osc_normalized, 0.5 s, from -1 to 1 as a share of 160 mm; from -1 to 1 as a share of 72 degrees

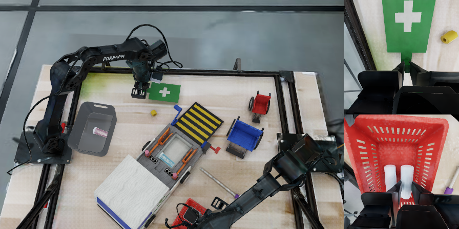R -257 -114 32, 10 -6 -99, 84 -52 12, 20. L 263 138 46, -1 1 -100, -99 11 1, 9. Camera -309 -5 1013, 42 2 -91, 3 -100 -1

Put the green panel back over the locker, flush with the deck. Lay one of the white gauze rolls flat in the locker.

[-0.005, 0.008, 0.278, 0.000, 0.000, 0.000, 1.00, 0.002, -0.001, 0.000, -0.001, -0.001, 0.000, 1.00]
